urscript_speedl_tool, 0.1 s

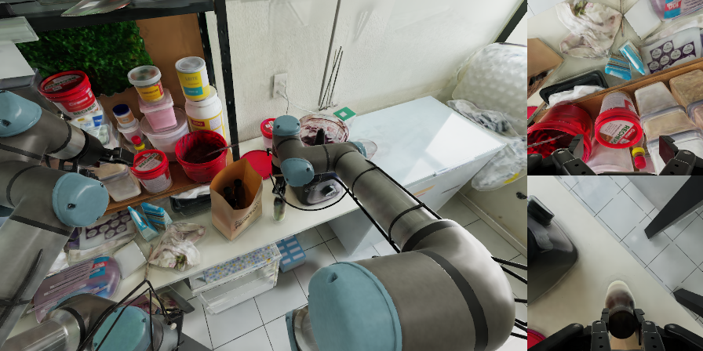R 65 719 525, 1 100 0, -37 0 -93, 32. L -415 496 463, -2 88 47, -100 -1 -3, 87. Camera 907, 0 76 65, 100 0 0

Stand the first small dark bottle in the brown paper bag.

speedl(in_tool([-0.045, -0.036, -0.288, 0.00, 0.00, -0.40]), a=5) # right
rq_move(255) # right
speedl(in_tool([0.000, 0.000, 0.000, 0.00, 0.00, 0.00]), a=5) # left
rq_move(1) # left
